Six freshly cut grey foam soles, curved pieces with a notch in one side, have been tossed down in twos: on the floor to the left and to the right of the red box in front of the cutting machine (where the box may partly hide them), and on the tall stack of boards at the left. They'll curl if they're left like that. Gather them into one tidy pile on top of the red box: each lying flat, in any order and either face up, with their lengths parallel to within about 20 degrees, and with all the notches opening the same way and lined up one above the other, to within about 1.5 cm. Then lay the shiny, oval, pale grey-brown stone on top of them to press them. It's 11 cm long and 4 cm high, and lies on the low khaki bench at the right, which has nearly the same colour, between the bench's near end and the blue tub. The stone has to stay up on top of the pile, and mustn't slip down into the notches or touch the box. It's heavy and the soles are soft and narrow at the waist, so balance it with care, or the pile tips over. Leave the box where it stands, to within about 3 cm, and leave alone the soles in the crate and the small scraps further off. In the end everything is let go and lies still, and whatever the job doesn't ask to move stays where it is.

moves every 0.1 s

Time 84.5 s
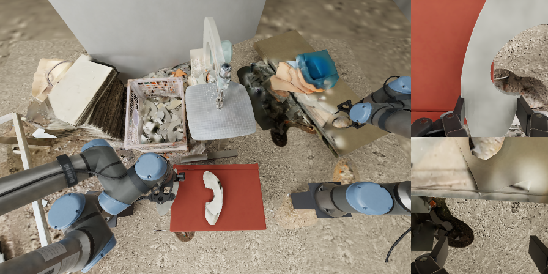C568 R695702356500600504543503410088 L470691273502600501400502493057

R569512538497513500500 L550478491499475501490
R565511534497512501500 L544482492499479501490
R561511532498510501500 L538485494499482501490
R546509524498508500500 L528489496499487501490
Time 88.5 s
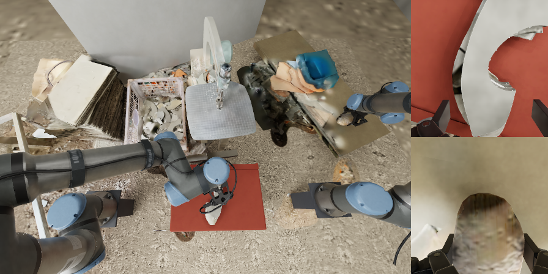C568 R729730372500600499523500403072 L511695270500600499408500462088

R501455501 L499454507
R501464501 L497447510
R500482501 L497451510
R500490501 L498461508
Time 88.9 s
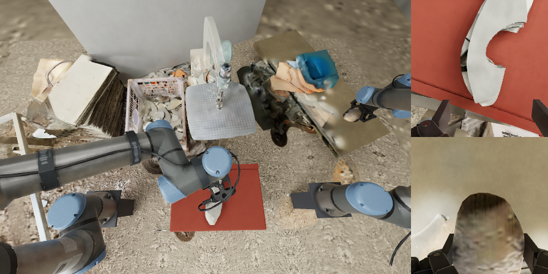C568 R729720372500600500523500403072 L510679273500600499408500462088

R500498501 L499480505
L500491503
hold
hold
R488496493500497500490 L492499501
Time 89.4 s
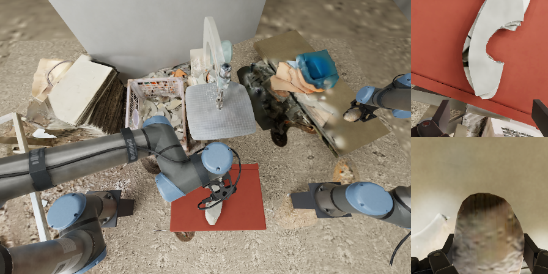C568 R729719372500600500523500403072 L510675273500600500408500462088

R476494486500495500490 L485498501
R455491473500490500490 L471495500
R444489467500488500490 L463494500
R434486461500486500490 L452493500
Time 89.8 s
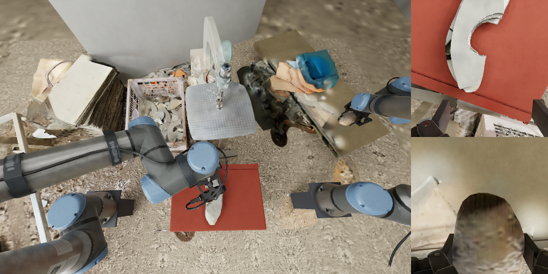C568 R713716363500600500534500406072 L500674273500600500408500462088

R433486461501486500490 L448493500
R433486460501486500490 L445493500
R432486459500486500490 L445492500
R433486460500486500490 L445492500
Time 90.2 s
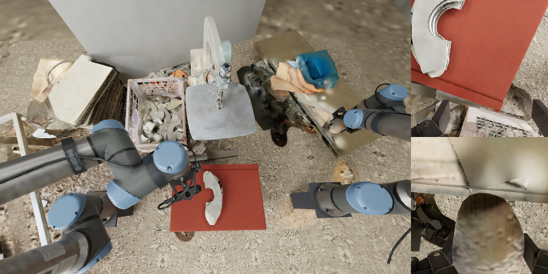C568 R689711348500600500550500413072 L480671273500600500408500462088

R433487459500486500490 L445492500
R433487459500486500490 L445493500
R432487459500486500490 L445493500
R432487459500486500490 L445493500
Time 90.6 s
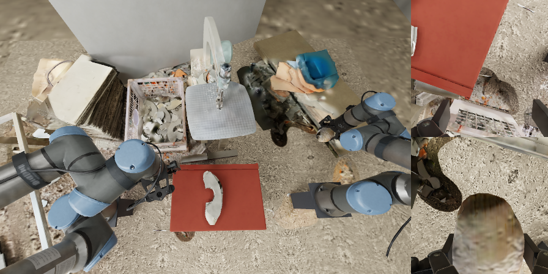C568 R664706334499600500565501424072 L461668273500600500408500462088

R433487459500486500490 L445492500
R433487460500486499490 L447493500
R434487460500486499490 L449493500
R433487460500486500490 L456495500
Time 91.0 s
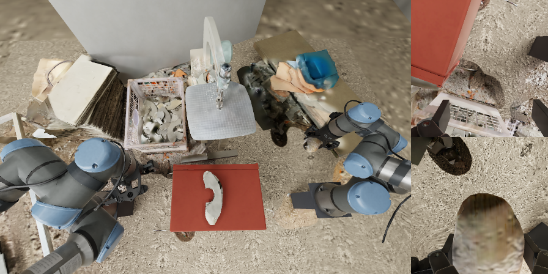C568 R640701319500600501577500436072 L442666273500600500408500462088

R434487459500486500490 L462495500
R433488459500486500490 L473497500
R434488459500486499490 L479497500
R433486461501486500490 L490499500
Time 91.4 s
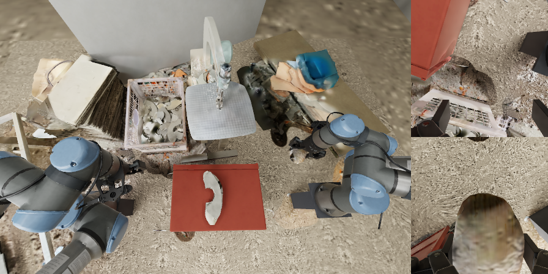C568 R616696305500600500587500451072 L432665273500600500408500462088

R433486460501486500490 L495499500
R433486460500486500490
R432487460500486499490
R432486461500485500490
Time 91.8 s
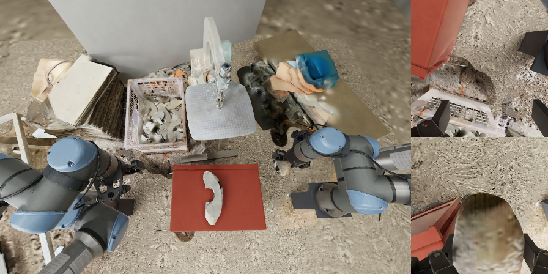C568 R592691290500600501594500467072 L432664272500600500408500462088

R432487461500485500490
R432487461500486500490
R431487461500486499490
R431487461500486500490
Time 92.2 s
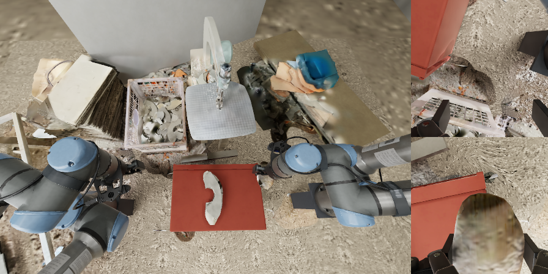C568 R567686276500600501599500484072 L432664272500600500408500462088

R431487463499485500490
R436489465499487500490
R440489468499487499490
R455493475500491499490
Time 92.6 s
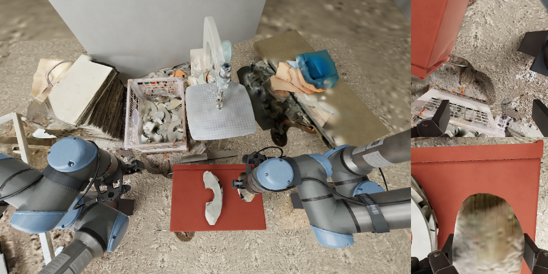C568 R547682265500600500600500499072 L432665272500600500408500462088

R465494481500492499490
R484498491500497500490
R492499496
hold
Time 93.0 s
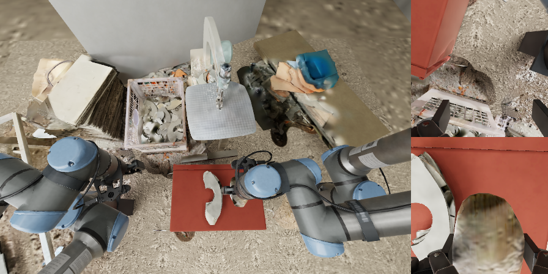C568 R538680260500600500600500505072 L432664273500600500408500462088

hold
hold
R490505500
R480508499
R461514498
